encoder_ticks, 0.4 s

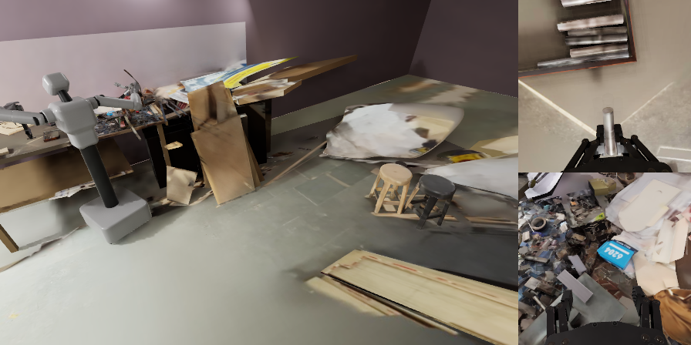R joints -46 61 65 -87 35 29 71, 359 -543 144, 72 40 -57, 48 -88 -1, 72. L joints -125 57 131 -111 -20 21 -74, 369 260 49, 0 1 -100, -91 41 1, 12. Camera -2399 723 1097, 49 -66 -57, -80 -60 0
1527,2742,2786,1063,2447,2379,2861,72,621,2691,3541,789,1821,2287,1209,12

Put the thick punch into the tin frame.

1527,2742,2786,1063,2447,2379,2861,72,626,2656,3525,756,1853,2158,1211,0
